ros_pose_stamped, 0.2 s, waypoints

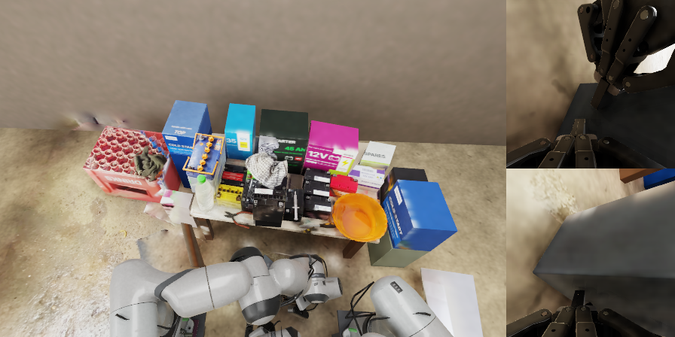R 119 19 66, 81 15 -57, 58 -11 80, 0. L 152 -11 51, -8 81 -58, 9 59 80, 0. Camera -87 36 1490, 55 4 -83, 6 -100 -1
right_pose: {position: {x: 0.1192, y: 0.0187, z: 0.0661}, orientation: {x: 0.636, y: 0.617, z: 0.386, w: 0.258}}
right_gripper: {position: 0.0002}
left_pose: {position: {x: 0.1522, y: -0.0106, z: 0.0509}, orientation: {x: -0.023, y: -0.889, z: -0.453, w: 0.055}}
left_gripper: {position: 0.0000}

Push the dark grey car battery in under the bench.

right_pose: {position: {x: 0.1377, y: 0.0432, z: 0.0696}, orientation: {x: 0.630, y: 0.616, z: 0.402, w: 0.247}}
right_gripper: {position: 0.0000}
left_pose: {position: {x: 0.1720, y: 0.0119, z: 0.0563}, orientation: {x: -0.035, y: -0.877, z: -0.477, w: 0.044}}
